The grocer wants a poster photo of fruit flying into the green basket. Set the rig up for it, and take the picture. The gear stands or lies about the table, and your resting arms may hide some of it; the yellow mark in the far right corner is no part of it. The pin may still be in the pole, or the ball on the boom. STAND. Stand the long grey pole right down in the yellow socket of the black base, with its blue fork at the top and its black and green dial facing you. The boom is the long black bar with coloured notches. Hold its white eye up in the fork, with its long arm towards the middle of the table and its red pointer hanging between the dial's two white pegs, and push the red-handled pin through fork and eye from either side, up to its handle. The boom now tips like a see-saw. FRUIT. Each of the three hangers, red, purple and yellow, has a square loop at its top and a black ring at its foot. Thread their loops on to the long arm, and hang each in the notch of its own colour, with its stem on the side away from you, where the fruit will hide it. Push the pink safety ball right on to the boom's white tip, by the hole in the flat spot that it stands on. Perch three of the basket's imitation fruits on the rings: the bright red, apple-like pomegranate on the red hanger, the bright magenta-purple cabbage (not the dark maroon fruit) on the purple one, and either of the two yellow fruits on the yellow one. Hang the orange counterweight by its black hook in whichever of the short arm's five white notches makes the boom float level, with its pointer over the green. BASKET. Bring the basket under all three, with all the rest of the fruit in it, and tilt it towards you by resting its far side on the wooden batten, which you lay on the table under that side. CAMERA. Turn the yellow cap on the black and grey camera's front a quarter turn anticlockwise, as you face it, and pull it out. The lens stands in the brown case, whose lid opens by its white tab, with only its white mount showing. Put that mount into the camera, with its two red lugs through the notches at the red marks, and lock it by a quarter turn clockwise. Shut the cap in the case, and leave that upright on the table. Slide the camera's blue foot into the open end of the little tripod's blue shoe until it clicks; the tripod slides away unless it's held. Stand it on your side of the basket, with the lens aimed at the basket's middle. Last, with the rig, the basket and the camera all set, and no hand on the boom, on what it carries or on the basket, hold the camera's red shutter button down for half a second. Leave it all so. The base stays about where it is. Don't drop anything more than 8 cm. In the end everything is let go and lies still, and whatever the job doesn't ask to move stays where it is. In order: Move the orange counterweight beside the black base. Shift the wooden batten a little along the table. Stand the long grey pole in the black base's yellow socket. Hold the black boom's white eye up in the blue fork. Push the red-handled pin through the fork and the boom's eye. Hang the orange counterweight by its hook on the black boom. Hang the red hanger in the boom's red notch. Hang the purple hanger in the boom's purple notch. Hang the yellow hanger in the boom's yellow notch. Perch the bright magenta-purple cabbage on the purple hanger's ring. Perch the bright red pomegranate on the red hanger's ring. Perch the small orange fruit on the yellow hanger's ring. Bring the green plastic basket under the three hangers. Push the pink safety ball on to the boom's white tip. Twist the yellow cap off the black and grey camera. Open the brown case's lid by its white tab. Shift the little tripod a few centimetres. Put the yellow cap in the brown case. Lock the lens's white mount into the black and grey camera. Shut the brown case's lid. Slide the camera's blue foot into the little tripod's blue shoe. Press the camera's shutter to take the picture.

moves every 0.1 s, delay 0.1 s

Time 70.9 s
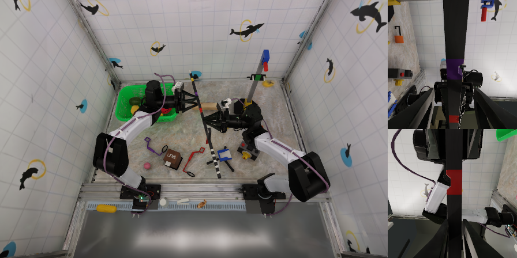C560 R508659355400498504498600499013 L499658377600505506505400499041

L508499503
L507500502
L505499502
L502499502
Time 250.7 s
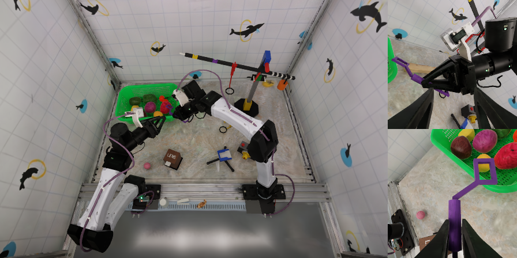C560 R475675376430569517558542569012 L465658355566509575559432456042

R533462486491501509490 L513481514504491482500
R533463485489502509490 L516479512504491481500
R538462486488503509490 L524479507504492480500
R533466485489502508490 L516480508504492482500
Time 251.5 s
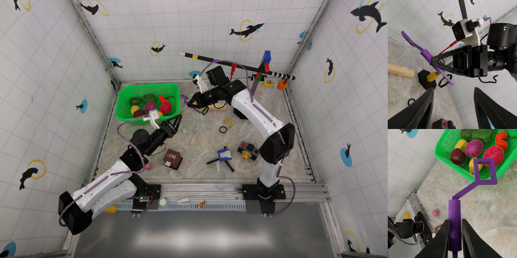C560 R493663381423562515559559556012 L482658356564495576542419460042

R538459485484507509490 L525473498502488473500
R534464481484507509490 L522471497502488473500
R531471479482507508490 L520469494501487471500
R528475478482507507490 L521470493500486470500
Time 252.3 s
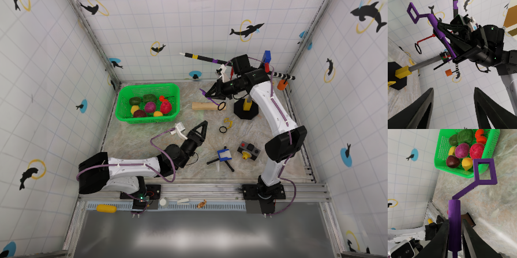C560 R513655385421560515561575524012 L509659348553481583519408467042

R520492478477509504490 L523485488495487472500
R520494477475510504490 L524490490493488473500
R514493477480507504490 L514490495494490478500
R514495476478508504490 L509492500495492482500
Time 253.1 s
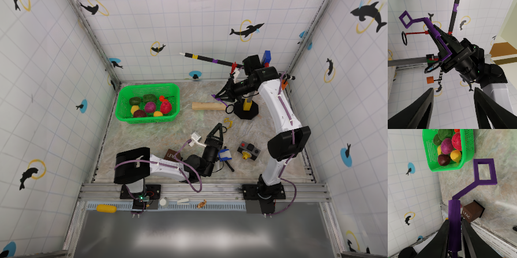C560 R524659384423562510561578483012 L524657344533473590494404474042

R513506468469515502490 L503497504499499496500
R511505467470515502490 L504498503499499497500
R511503466471516502490 L504499503
R510500467472517501490 L504499503
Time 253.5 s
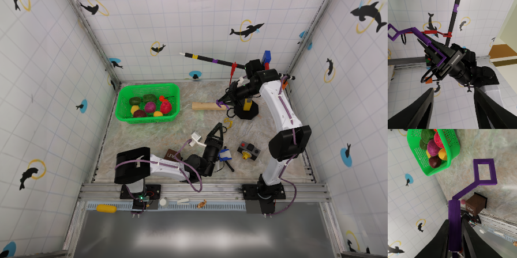C560 R528664382424565506556570456012 L524657344533473591491404475042

R509500468472519501490 L504499503
R507500470473520500490 L503500503
R507502471473521499490 L502502502
R507501475475522498490 L500502502
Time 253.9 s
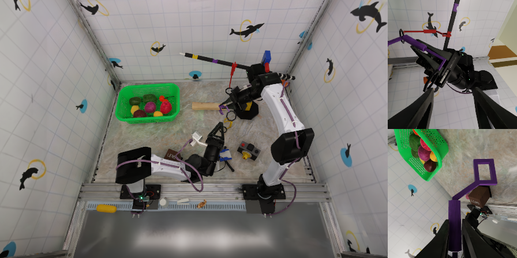C560 R530667377425566503547557432012 L525656344532473591490404475042

R506501478477523498490
R505498482479524499490
R504496485481525499490
R502493489483526499490
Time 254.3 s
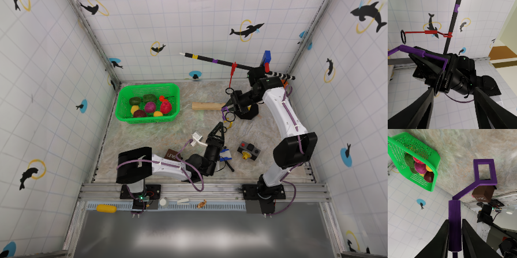C560 R533669374427569506528538412012 L525656345532473591490404475042

R501491491484527500490
R499490492486525501490
R499490492488524501490
R499491492490519501490
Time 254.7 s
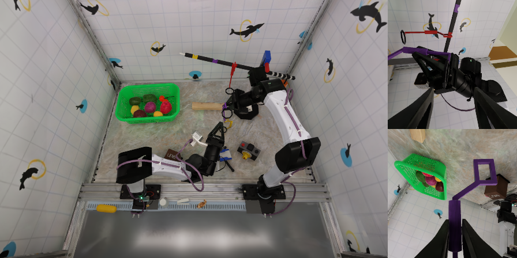C560 R533667375430570514509528404012 L525656345532473591490404475042

R499492490492515501490
R500494489495510501490
R500495487497506501490
R500495485498503500490
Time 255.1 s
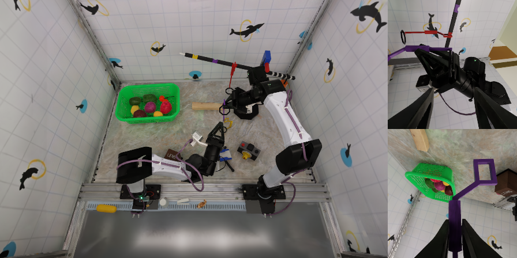C560 R533666376432571519495522402012 L525656345532473591490404475042

R499495484
R499495484
R499496486
R500498490
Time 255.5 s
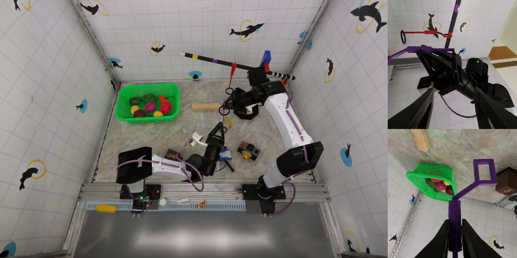C560 R532665375432570520494522403012 L525656345532473591490404475042

R501502494
R501505497
R501505497
R500504498
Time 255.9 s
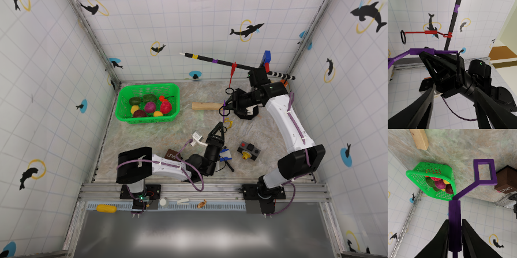C560 R533664373432570520493522403012 L525656345532473591490404475042

R500503499
hold
hold
hold
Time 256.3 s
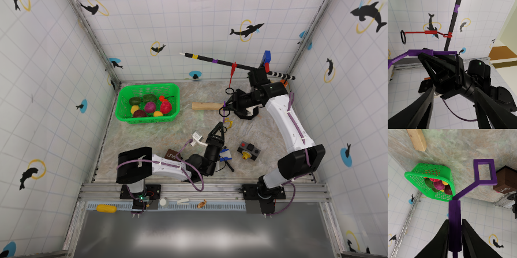C560 R533665372432571520493520402012 L525656345532473591490404475042

hold
L503492509
L506485518
L509485522
L511490517
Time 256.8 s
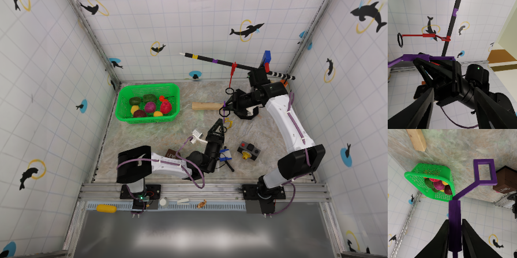C560 R533665372432571519493520402012 L524652350527472592487404475042

L513498510501503504500
L513501506501503505500
L513503506501503504500
L512505507500503504500
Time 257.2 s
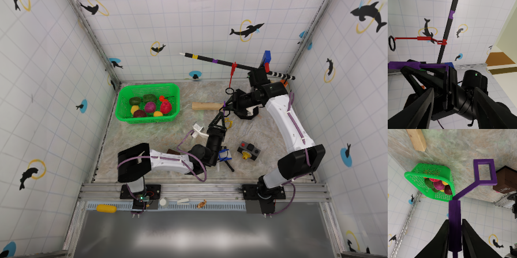C560 R533665372432571519493520402012 L526650353527472592487404475042

L512506508500503504500
L511505505500503504500
L510506503500503504500
L510506502500503504500
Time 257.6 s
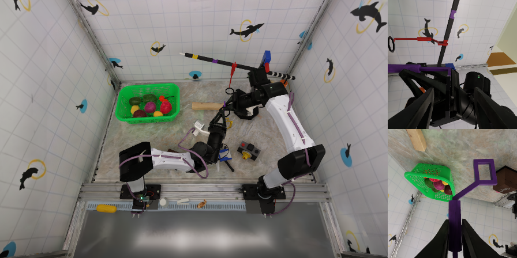C560 R533665372432571519493520402012 L526651355527472592487404475042

L509506501500503504500
L509505501500503504500
L508505500500503504500
L508504499500503504500
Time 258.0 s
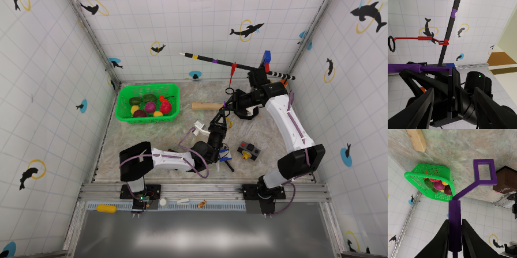C560 R533665372432571519493520402012 L527651356528472592488404475042

L508504499500503504500
L507504499500503504500
L506503499501502503500
L504502500
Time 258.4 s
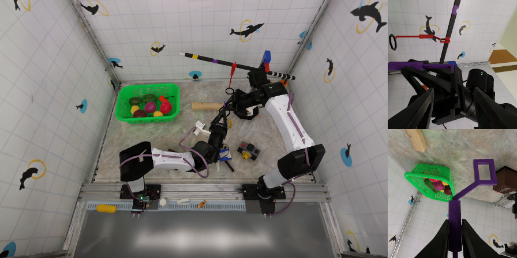C560 R533665372432571519493520402012 L528652356530473592489404475042

L502501500
hold
hold
L499499500500500500460
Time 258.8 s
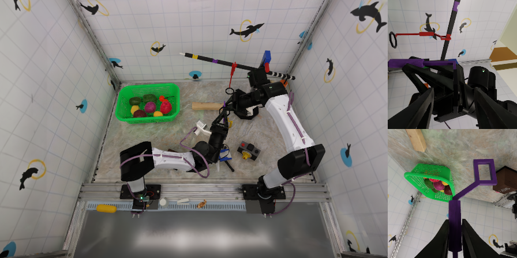C560 R533665372432571519493520402012 L529653356531473591490404475042

L499499500500500500460
L499499500500499500481
hold
hold
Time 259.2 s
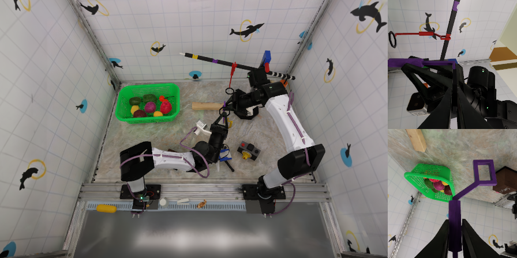C560 R533665373432571519493520402012 L529652356531473591490404475004

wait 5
R500499500500501501525
R501498500500501501525
R504495499500500501520
R507492498
R514485495 L500502500
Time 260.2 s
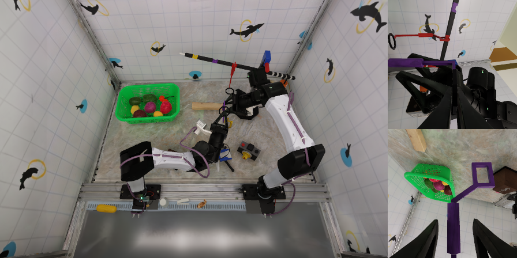C560 R533665372433571519494520402036 L529652356530473591491404474004

R519479493
R528480493501500498500 L500501500500500502498
R533485492501499496500 L499501501501499504498
R539498493501498491500 L497501503502497509498
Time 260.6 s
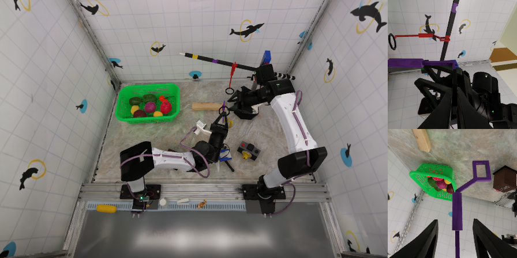C560 R538659372433571522492522403036 L528652356530473591491404474004

R544509496501498487500 L496501505502495513498
R534512496500498488500 L496500505502495512498
R535517499501498485500 L495499507503494514498
R537520501503498483500 L494498507503494515498
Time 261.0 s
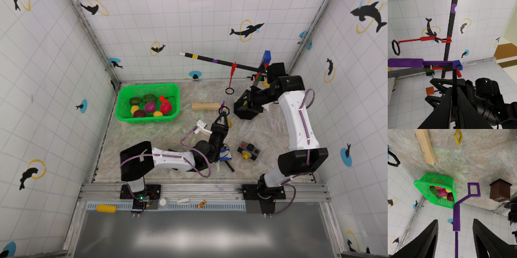C560 R549661372439576522495524403036 L528653357530474592501404472004

R542522504504499482500 L493497508504493516498
R546527505504499480500 L492496509504493518498
R547530504503499479500 L491494509504493518498
R546529505503499479500 L491494508504493518498
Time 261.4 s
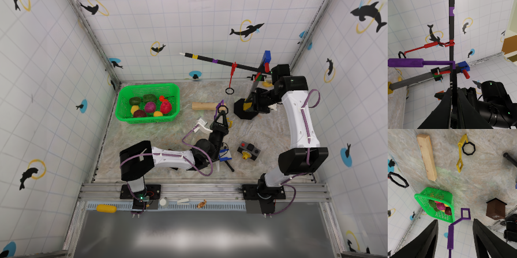C560 R559666374451583525499528404036 L527654359529476593519406470004

R547527506504498479500 L491492508504494518498
R548525508506498478500 L490490508505494518498
R548524509507498479500 L489488508505494516498
R549523510508499478500 L488487508505494516498
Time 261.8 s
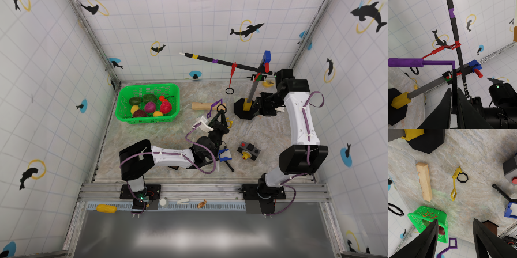C560 R571676375467591524506528404036 L526657362527479594541414469004

R550520511509499478500 L488486507505494516498
R549516511510499478500 L488485507505495516498
R550514511511498477500 L486484508505495516498
R551513511511498476500 L485483508505495516498
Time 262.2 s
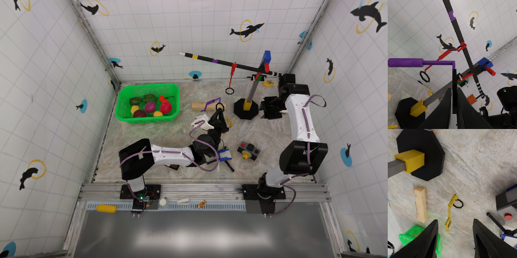C560 R581684377479594526512528405036 L525658365525481595556423469004

R550511511511499477500 L486482507505495515498
R551511512511499477500 L485483508505495518498
R552510513511499476500 L485484509505495521498
R546506511510499478500 L482483511506494523498
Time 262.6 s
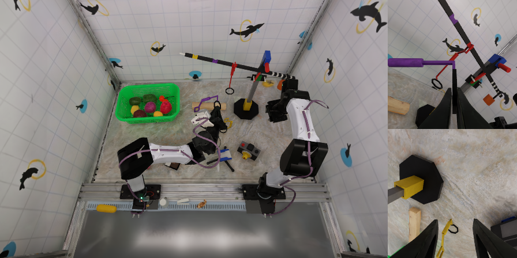C560 R592692379495595530519530407036 L522659369523483596572436472004

R539500511509499481500 L482483512506494524498
R529493508508500486500 L482484512506495524498
R522490506507501489500 L482485512505495525498
R517491502506501492500 L482485512505495525498
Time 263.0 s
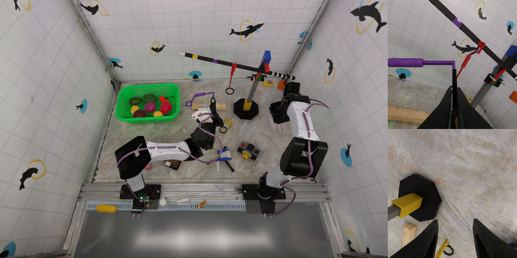C560 R600695382506594534524532409036 L517660375518486597589461477004

R515491500505501493500 L481485511505495526498
R514491499504502494500 L482485510505496524498
R513490499504502494500 L483485509504497522498
R511491499504502495500 L485485506504498518498
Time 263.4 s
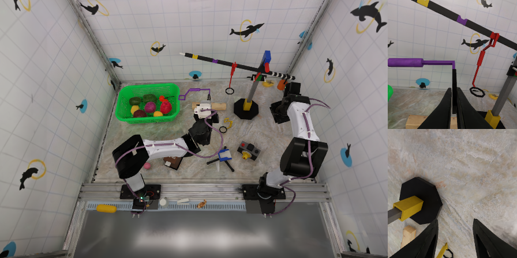C560 R601695382508593536525533409036 L513660379516488598597484483004

R507495500502501496500 L489484502503499511498
R504499500 L490484500503500508498
L490484500503500507498
L488482502503499507498
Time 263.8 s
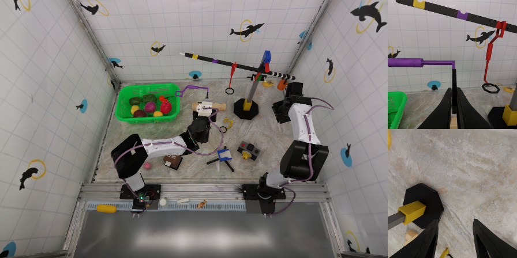C560 R604693382512592538526534410036 L511661382515490598599500485004

L487482503503499507498
L487482502503499507498
L489480500504500503498
L491479498504501500498
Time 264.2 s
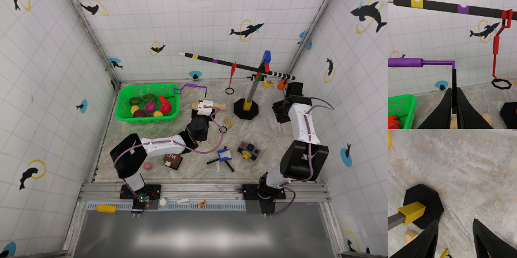C560 R604693382513591538526534410036 L508662384513492599598512488004

L493479496504501498498
L493479496503502496498
L493479496503502495498
L493479495503502495498
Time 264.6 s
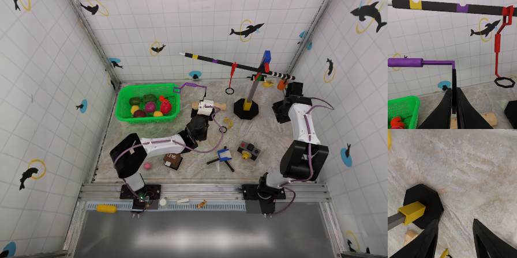C560 R604693382513591538526534410036 L508661384514492599598515488004

L493481496503501495498
L496490497502501497498
hold
L501503500
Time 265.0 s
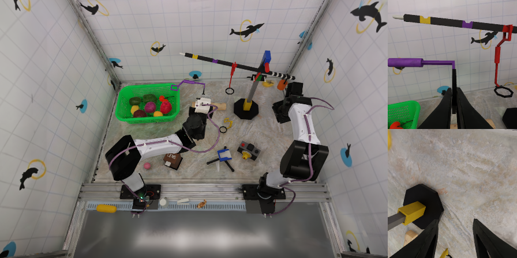C560 R604693382513591538526534410036 L506656383514489598599511487004

L501503500
L500503500
L500503500
L500503501
L500503501
